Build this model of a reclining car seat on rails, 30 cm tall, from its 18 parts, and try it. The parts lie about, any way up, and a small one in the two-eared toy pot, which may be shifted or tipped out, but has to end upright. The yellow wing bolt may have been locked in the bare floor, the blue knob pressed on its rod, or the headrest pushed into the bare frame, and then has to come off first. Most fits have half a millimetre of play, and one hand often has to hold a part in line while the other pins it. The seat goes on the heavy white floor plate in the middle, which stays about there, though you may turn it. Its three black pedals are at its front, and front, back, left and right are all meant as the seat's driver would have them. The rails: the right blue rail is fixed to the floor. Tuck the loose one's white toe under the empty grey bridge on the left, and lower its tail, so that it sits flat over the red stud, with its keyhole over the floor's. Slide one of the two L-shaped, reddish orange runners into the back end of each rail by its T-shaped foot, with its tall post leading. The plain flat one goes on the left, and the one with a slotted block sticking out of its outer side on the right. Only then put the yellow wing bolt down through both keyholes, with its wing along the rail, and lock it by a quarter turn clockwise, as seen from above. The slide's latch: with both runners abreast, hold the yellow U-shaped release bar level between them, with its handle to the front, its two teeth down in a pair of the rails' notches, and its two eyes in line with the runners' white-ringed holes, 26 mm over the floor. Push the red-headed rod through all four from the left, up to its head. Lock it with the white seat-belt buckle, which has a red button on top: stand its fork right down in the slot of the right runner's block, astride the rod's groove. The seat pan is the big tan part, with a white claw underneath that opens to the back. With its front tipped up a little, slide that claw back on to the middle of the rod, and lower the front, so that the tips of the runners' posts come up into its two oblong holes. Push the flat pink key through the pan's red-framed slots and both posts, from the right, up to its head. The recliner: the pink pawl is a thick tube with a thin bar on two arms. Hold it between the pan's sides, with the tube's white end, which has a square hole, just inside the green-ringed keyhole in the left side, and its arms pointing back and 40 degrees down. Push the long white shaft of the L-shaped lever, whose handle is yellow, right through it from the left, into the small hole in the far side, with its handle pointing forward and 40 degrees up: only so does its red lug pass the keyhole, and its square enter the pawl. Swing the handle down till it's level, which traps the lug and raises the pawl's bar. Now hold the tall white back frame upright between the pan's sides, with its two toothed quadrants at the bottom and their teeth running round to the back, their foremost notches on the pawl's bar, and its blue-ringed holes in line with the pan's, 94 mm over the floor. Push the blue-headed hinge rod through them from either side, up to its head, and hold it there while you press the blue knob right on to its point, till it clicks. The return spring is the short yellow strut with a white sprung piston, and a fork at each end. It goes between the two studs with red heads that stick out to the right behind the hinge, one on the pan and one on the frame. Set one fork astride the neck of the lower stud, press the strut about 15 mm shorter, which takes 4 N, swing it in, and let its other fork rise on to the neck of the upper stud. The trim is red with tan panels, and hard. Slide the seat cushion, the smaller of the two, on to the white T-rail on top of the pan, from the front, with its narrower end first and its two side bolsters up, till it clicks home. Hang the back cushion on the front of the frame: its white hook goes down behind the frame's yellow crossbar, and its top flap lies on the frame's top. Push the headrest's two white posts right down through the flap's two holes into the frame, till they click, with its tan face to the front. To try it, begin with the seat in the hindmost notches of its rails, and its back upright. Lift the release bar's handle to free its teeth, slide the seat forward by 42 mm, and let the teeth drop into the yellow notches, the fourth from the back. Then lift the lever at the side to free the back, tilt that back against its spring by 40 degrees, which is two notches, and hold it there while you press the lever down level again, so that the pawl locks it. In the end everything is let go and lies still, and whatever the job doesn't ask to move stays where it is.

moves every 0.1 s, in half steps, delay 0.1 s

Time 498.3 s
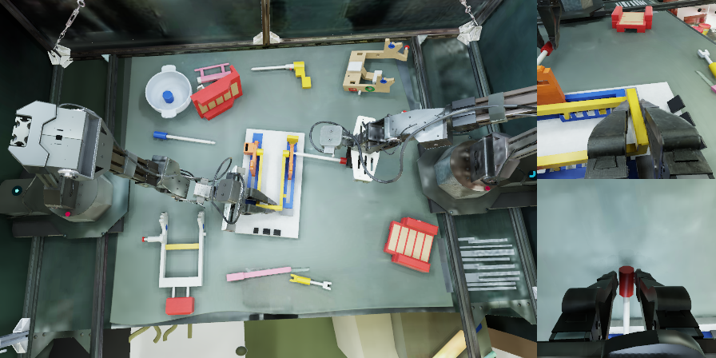C575 R547711319481598502484499401015 L500705290595527483483498401010

R470482502501498510490 L504494502
R468482502501498512490 L504496504
R470482502501498510490 L502496504
R470482502501498510490 L504494502
R470482502501498512490 L502496502
R470484502501498510490 L502496502
R470482502501498512490 L504494502
R470482502501498512490 L502496502
R476482504500496506490 L502496502
R482482507498494502490 L504496504
R488484507496492500490 L502496502
R492486507496492498490 L502496502
R498488506496494496490 L504494502
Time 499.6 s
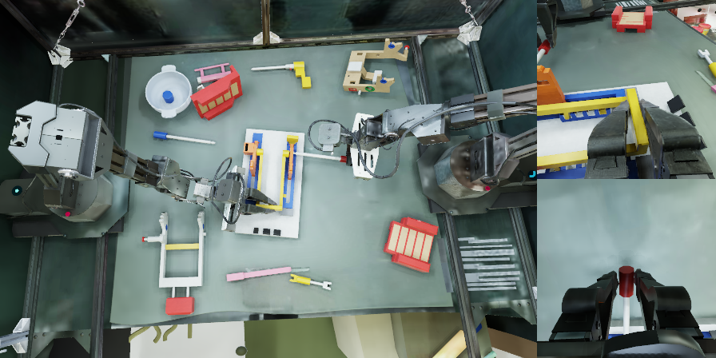C575 R547710321484599500488498401015 L500705290595527483483498401010

R502490506496494494490 L502496502
R500494504496496496490 L504494502
R500496502 L504494502
L504494502
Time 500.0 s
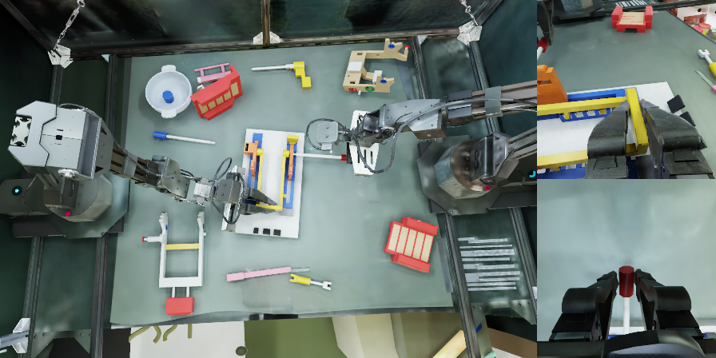C575 R547709321487599498491496400015 L500705290595527483483498401010

L504494502
R498496502 L504494502
R498498502 L504494502
L504494502
L504494502
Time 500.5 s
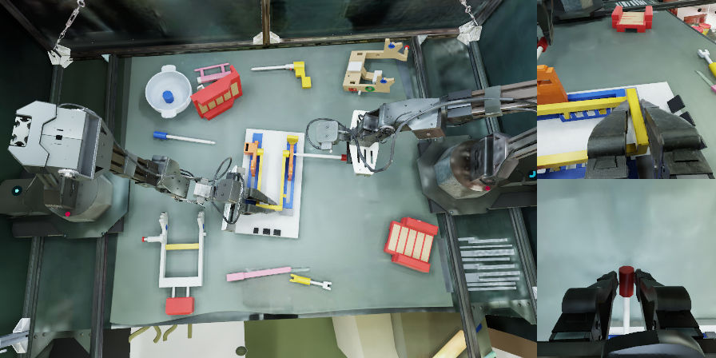C575 R547709321487599497491496400015 L500705290595527483483498401010

L504494502
L504494502
L504492502
L502496502
L504494502
L502496502
L504496502
L504494502
L504494502
L502496500
L504494502
L504494502500498500490
L504492502498500500490
L502492504496500500490
L504492504494498500490
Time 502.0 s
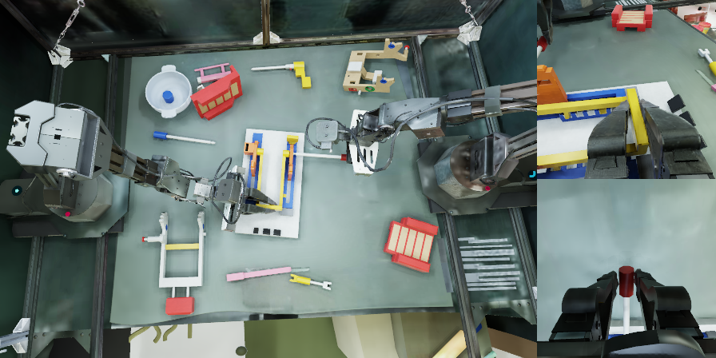C575 R547708321487599497491496401015 L500705290594528483483497402010

L504492504
L504492502
R496498502 L504492502
R492500500 L504494502
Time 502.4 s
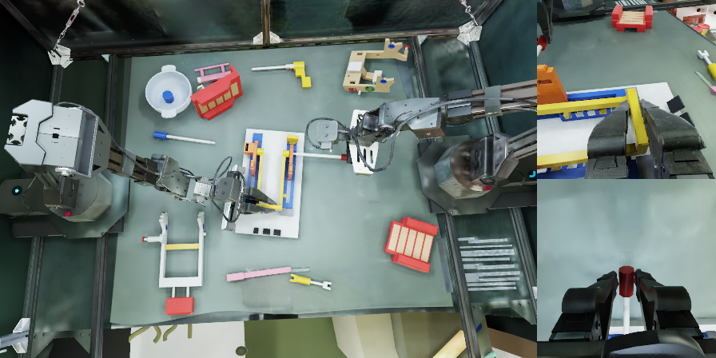C575 R547708321487599497491496401015 L500705290594528483483496402010

R490500499502502500490 L504492502
R490500499 L504494502
R488500499 L502496504
R488498499 L504494502
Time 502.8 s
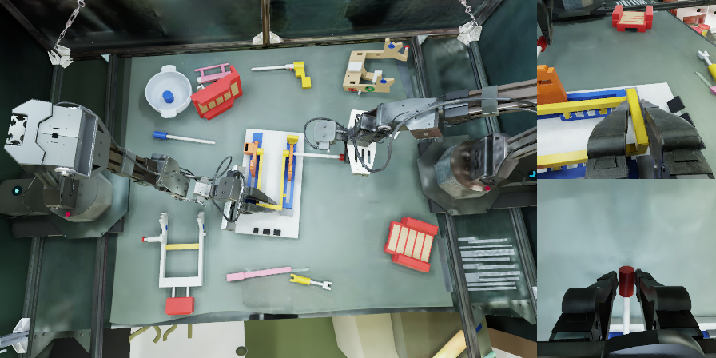C575 R546709321487599498491496400015 L500705290594528483483496401010

R486498501 L504494502
R488500499502504500490 L504494502
R490500499 L502496502
R494500500 L502496502
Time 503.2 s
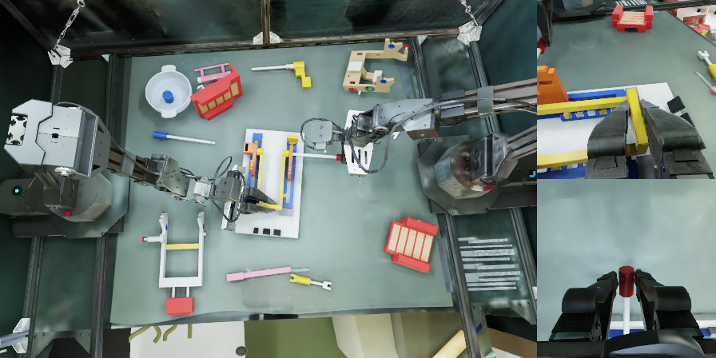C575 R544708321487599498490497401015 L500705290594528483483496401010

L504494502
L502496502
L502496502
L504494502
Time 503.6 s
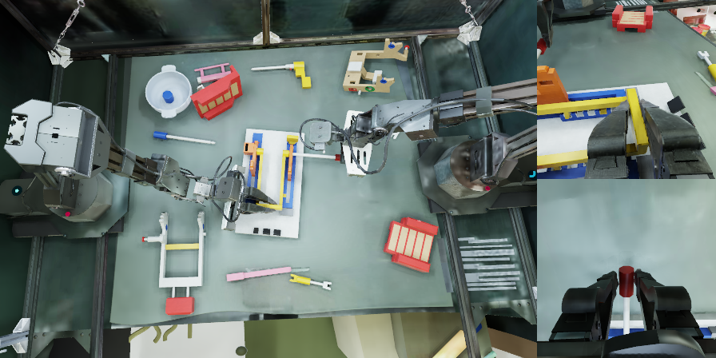C575 R544709321487599499490497401015 L500705290594528483483496401010

L504492502
L502496502
L504494502
L504494502
L504494502
L502494502
L502496502
L504494504
L504494502
L504494502
L504494502
L502494502
L504494502
L502494502
R496498502 L502494502
R494498502 L502496502
R488498501502500498490 L502496502
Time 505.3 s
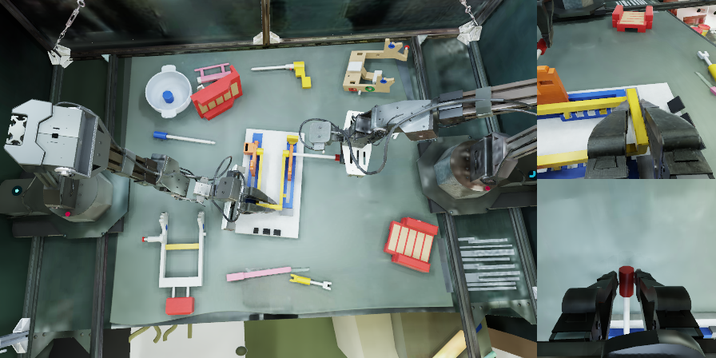C575 R543709321487599499490497401015 L500705290594528483483496401010

R486500503 L502496502
R484500503 L502496502
R480500503502498500490 L502496502
R478500503 L504494502
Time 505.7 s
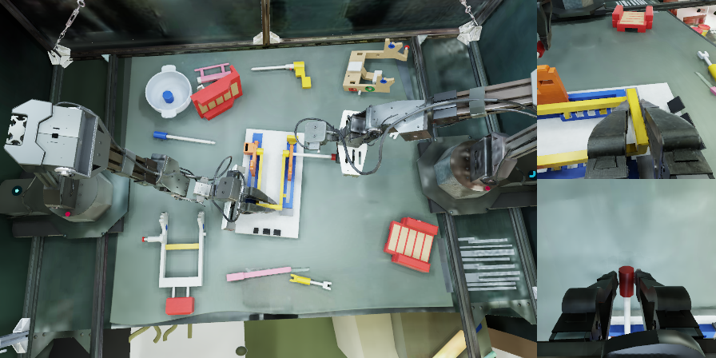C575 R540708322488599500489499401015 L500705290594528483483496401010

R478500503 L502494502
R476500502 L502496502
R478500501 L504494502
R484498501 L502496502
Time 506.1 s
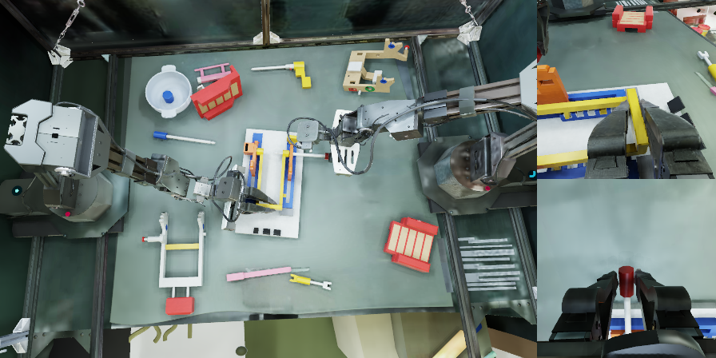C575 R536709322488599500489499401015 L500705290594528483483496401010

R488500501 L502494502
R486498501 L504494502
R484500501 L504494502
R482498501 L502496502
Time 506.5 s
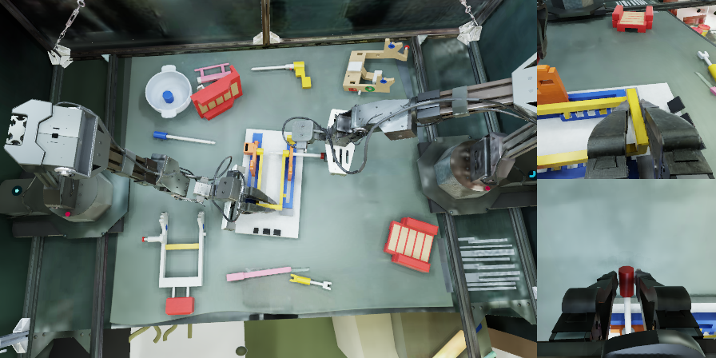C575 R534709322488599500489499401015 L500705290594528483483496401010

R484500499 L502494502
R490498499 L502494502
R496498500 L504494502
L502496502
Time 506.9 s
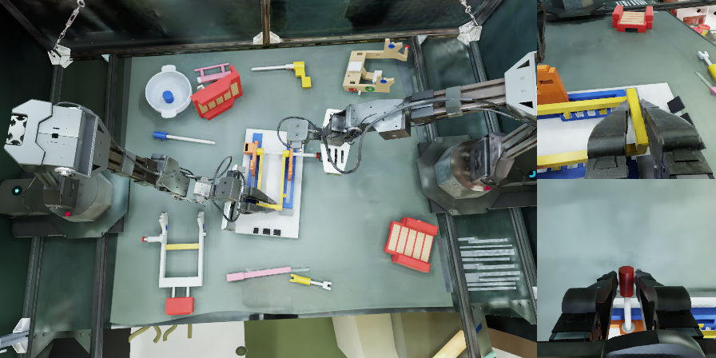C575 R532709322488599500489499401015 L500705290594528483483496401010

L504494502
L502496502
L504494502
L502496502
L504494502
L504494502
L504494502
L502496500
L504494502
L502496502
L502496502
L504494502
L504494502
L502496502
L502494502
R496500500 L502494502
R494502500 L504494502
R488500499502502500490 L502496502
R484500499 L502496502
R484502499 L502496502
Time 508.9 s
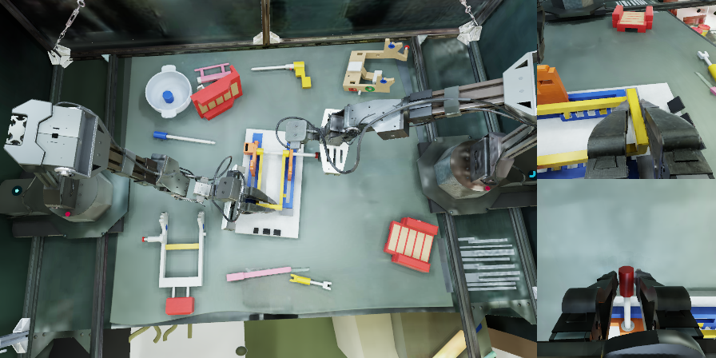C575 R530708323488599501490500401015 L500705290594528483483496401010

R484502499 L502496502
R486502499500504500490 L502496502
R486502497 L504494502
R488502497 L504494502
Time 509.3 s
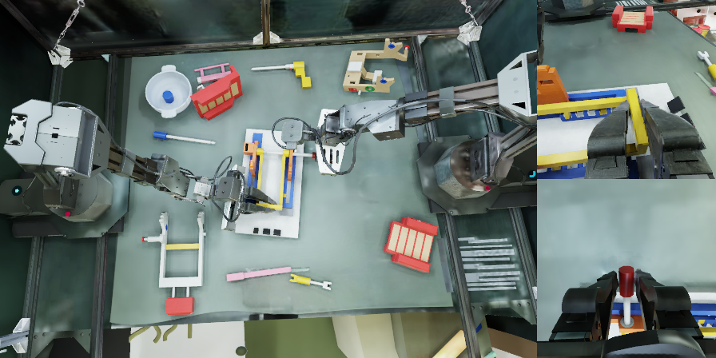C575 R529708323488599502490500401015 L500705290594528483483496401010

R490500499 L502496502
R492500500 L502496500
R494500500 L502496502
R494500500 L502496502
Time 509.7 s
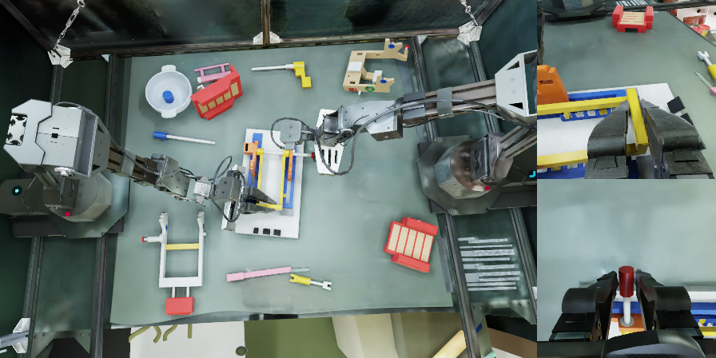C575 R528708323488599502490500401015 L500705290594528483484495401010

R494500498 L502496500
R494500500 L502496502
R494500500 L502496502
R494500498 L502496502
R494500500 L502496502
R494500498 L504496502
R494500498 L504496502
R494500500 L502496502
R494500500 L502492502496500498490
R494500498 L502486502492500498490
R496500500 L502484504488500499490
R494500500 L502482502488500499490
R494500498 L502484502490500501490
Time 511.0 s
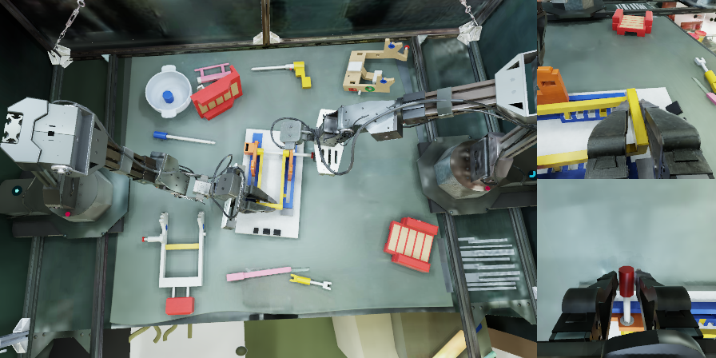C575 R528708323488599502490500401015 L500703290595527481484490402010

R494500498 L502484502490500501490
R496500500 L502486504490500499490
R496500502 L502488506492500500490
R496500502 L502492506
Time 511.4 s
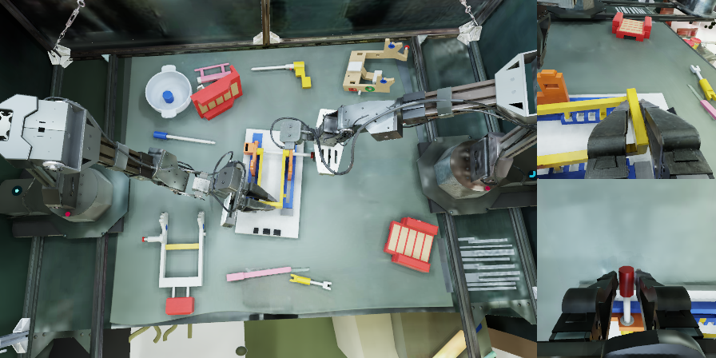C575 R528708323488599502489501401015 L500700291594526480484484403010

R496500504 L504496506
R496500506 L503498508
R496500506 L503498510
R496502506 L504498506
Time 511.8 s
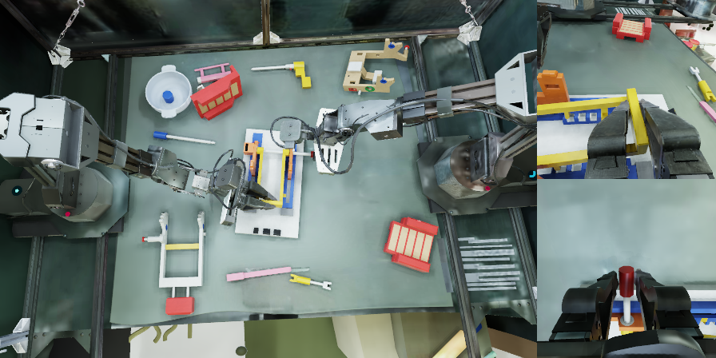C575 R528708323488599502489501401015 L500700292594526479483483403010

R496502502 L504498506
L504498504
R496502502 L504498502
R496500502 L504498502
R496500502 L504498502
R496502502 L504498502
R496502500 L504498502
R496502500 L504498502
R496502500 L504498502
R496502500 L504496502
R496502500 L504498502
R496500500 L504498502
L504498502
L504498502
L504498502
L504496502
L504496502
R496500502 L504498502
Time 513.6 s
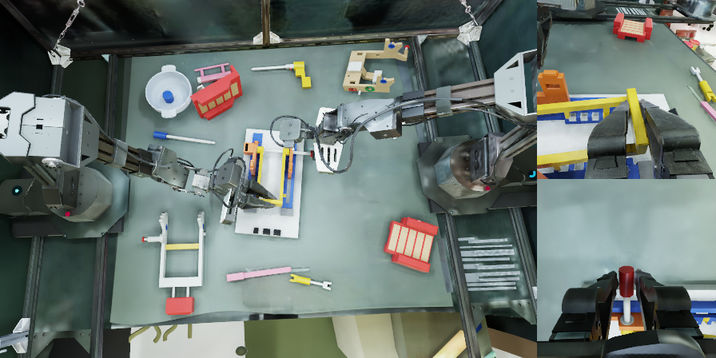C575 R528709324488599502489500401015 L500700292594527479484483403010

R494500500 L504498502
R492498501 L504498502
R490500501 L504496502
R490500501
R490500501 L504498500
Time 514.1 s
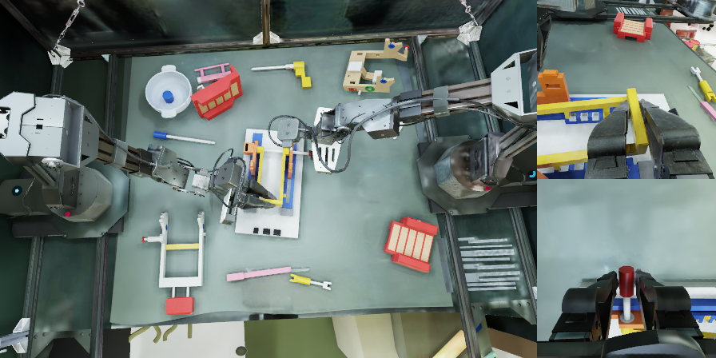C575 R526709324488599502489500401015 L500700292594527479484483403010

R490498501 L504498502
R492498501 L504498502
R492498500 L504496500
R492498501 L504498500
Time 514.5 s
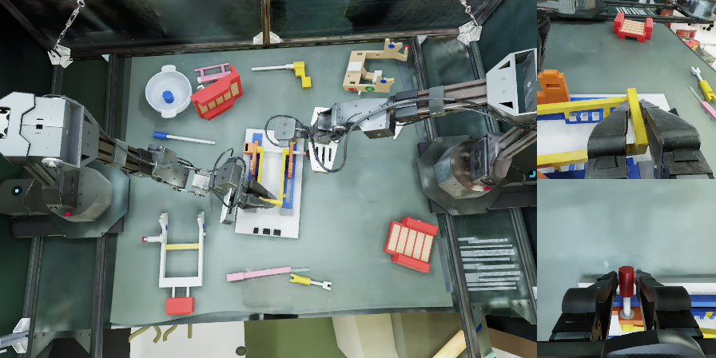C575 R525709324488599502489500401015 L500700292594527479484482403010

R496498500 L504496500
L504498502
L504496502
L504498500
L502498500
L504496500
hold
L504498500
L504496500
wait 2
R494498500
R490498501 L504496500
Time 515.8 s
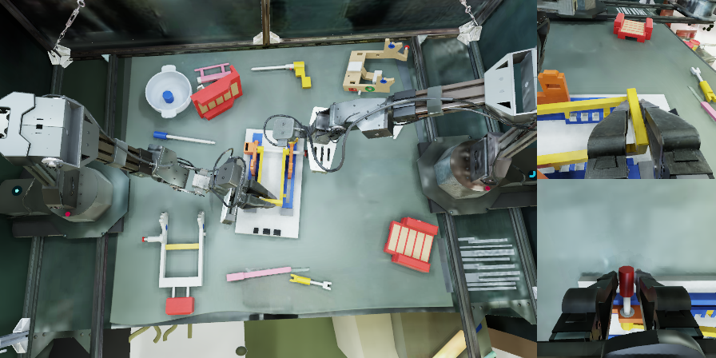C575 R524709324488599502489500401015 L500700292594526480484482403010

R482500501
R476500502
R472500502
R472500500
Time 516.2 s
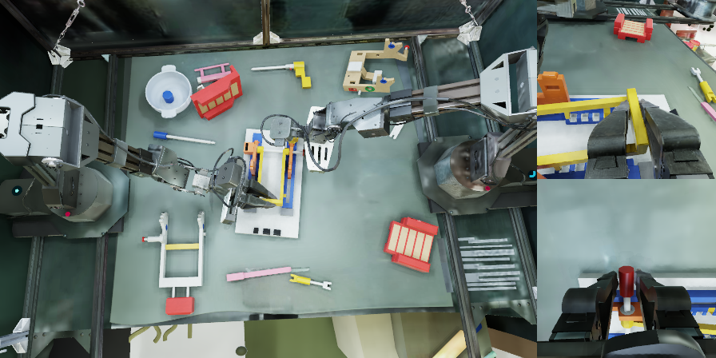C575 R522709325489599502489500401015 L500700292594526480484482403010

R480500501
R480500503
R480500503
R482500501
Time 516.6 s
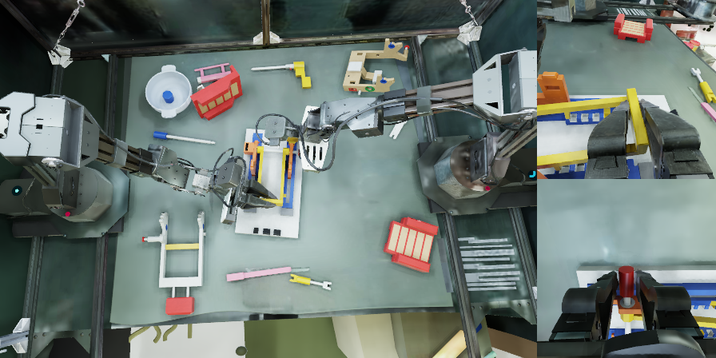C575 R519709325489599502488500401015 L500700292594526480484482403010

R484502501
R486500501
R486502501
R486500501
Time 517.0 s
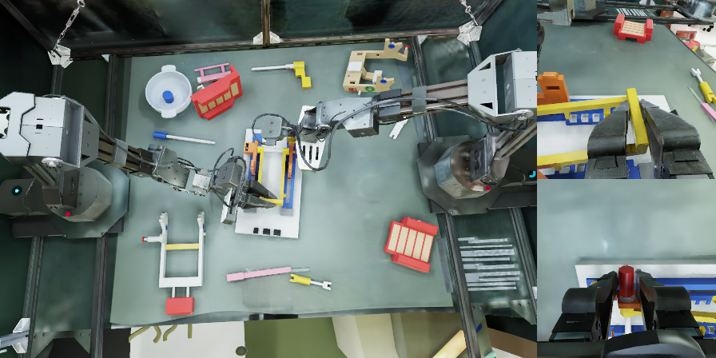C575 R518709325489599502488500401015 L500700292594526480484482403010

R488500501
R492500500
R494500500
R492498500
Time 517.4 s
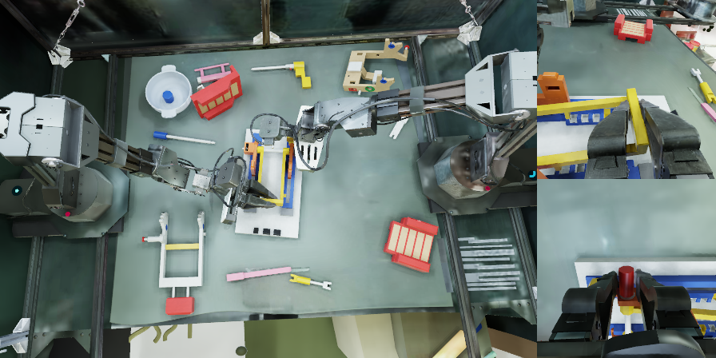C575 R517709325489599502488500401015 L501700292594526480484482403010

R494500500
R494500500
R494500500
R494500500
R494500500
R494500500
R492500500
R494500500
R494500500
R496500500
R496500500
R496500500
R494500498 L500500498
R496500496 L498500496
R496500496 L498502494
R496500494 L499500492
R497500492 L498504494504500500490
R497500492 L498508494508500499490
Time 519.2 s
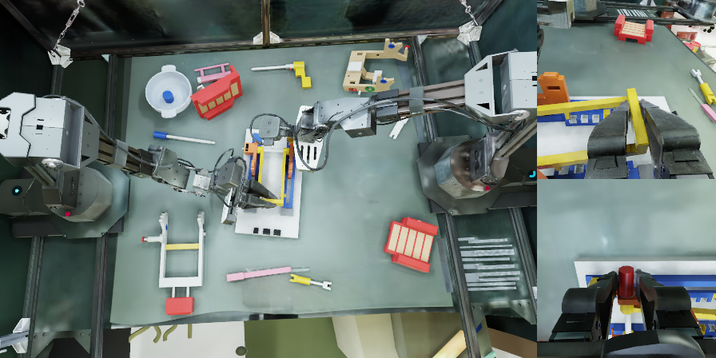C575 R517709325489599502489501401015 L501700292595526480485483403010

R497500492 L496512494510502499490
R496500494 L496514494512502499490
R497500492 L496516494512502501490
R496500494 L494520494514502501490
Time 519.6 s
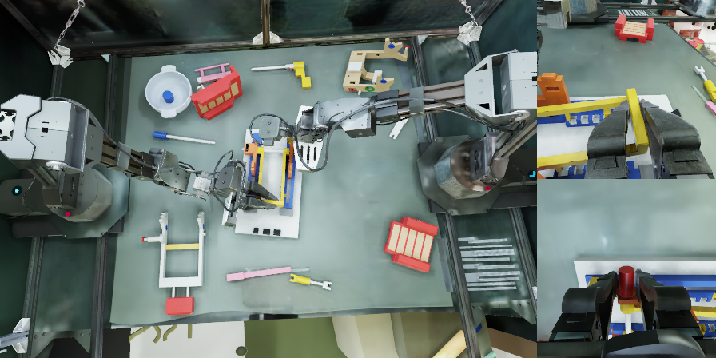C575 R517709325489599502489501401015 L501701292595525482485488402010

R497500492 L494524494514502501490
R499502492 L493530492514502503490
R497500492 L493528492512502505490
R495500492 L493526492508504506490
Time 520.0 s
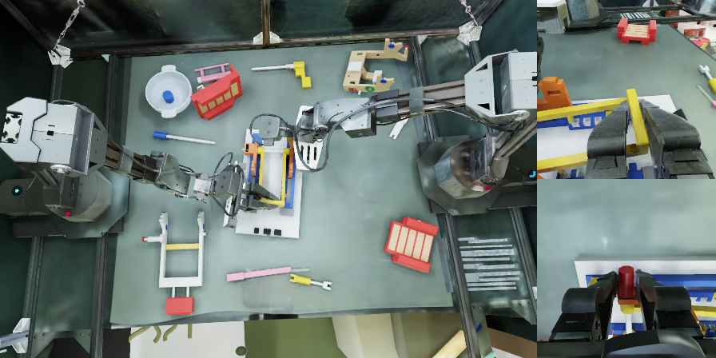C575 R517708325489599502489501401015 L502701292596523484485494401010

R497500492 L492524494505504508490
R497502490 L490524493503504508490
R495500492 L491526491503504508490
R495500490 L491526491505504508490
R497502492 L491526491503504508490
R497500492 L491526491503504508490
R497500492 L490526493503504508490
R495500492 L493524492503504508490
R497500492 L492524494503504508490
R497502492 L491526491503504508490
R497500492 L493524492503504508490
R495500492 L493524492503504508490
R495500490 L491526491505504508490
R497500490 L490520493500504508490
R499500490 L492516496495504510490
R497500490 L492510494491504509490
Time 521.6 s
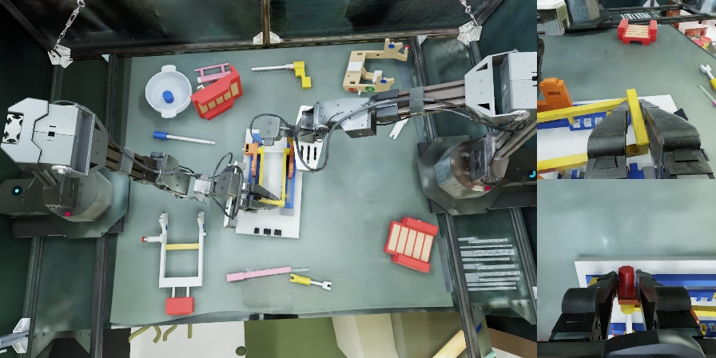C575 R517708325489599502488501401015 L502701292596523484485494401010

R499500490 L493506492489504509490
R497500490 L492500494488504507490
R499500490 L494496494488502505490
R499500490 L494496496492502505490
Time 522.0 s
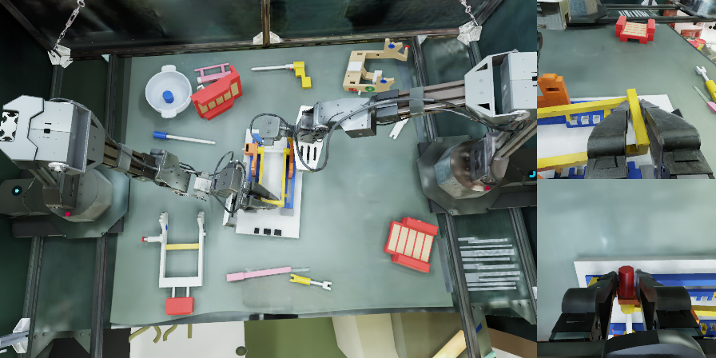C575 R517708325489599502487501401016 L501701292595525482485487402010

R499500492 L496496494496502504490
R499500492 L496498494
R499500492 L496498494
R499500492 L496498494
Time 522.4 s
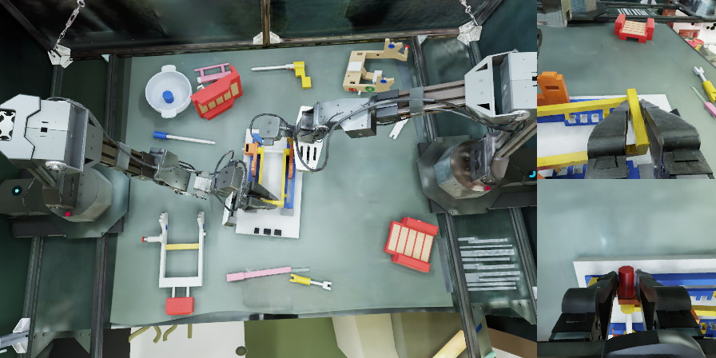C575 R517708325489599502487501401016 L501701292595526481485485402010

R499500492 L496498496
R499500492 L496498494
R499500492 L496496494
R499500492 L496498494
R499500492 L496498496
R499500492 L496498496
R499500492 L496498494
R499500492 L496498494
R499500492 L496498494
R499500492 L496498496
R499500492 L496498496
R499500492 L496498496
R499500492 L498498498
R499500492 L498498498
R500502492
R499500492 L498498496
R499500492
R499500492 L496498498
R500500494 L498498496
R499500492 L498498496
R499502492 L496500496
R499500492 L498498498
R499500492 L498498496
R500500496498498500517 L496500496
R500498500500500500517 L498498496
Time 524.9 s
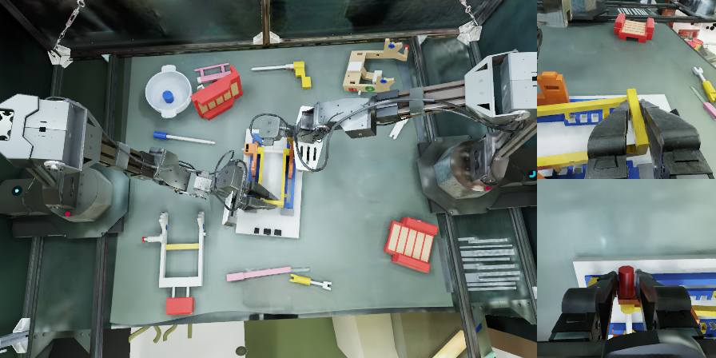C575 R517708325488599502487500401018 L501701292595526481485485402010

R500500500500498500513 L498498496
R506502500 L496498496
R510504501 L498498496
R510504501 L498498496
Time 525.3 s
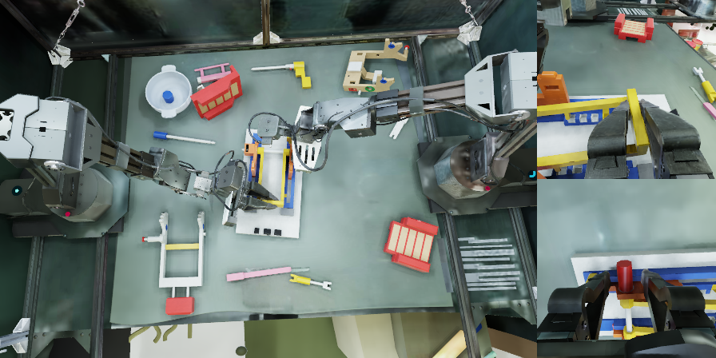C575 R515708324487599501486500401031 L501701292595526481485484402010

R510504501 L499498492
R510504501 L499498492
R510504501 L499498492
R510504501 L499498492
R510504501 L499498492
R510504501 L499498492
R508502500 L499498492
R508502500 L498498494
R510504503 L499498492
R508502502 L499498492
R508504500 L499498492
R508502500 L496498494
R508504500 L498498494
R508502502 L498498494
R510504501 L497500492
R508502502 L498498494
R508502502 L498498494
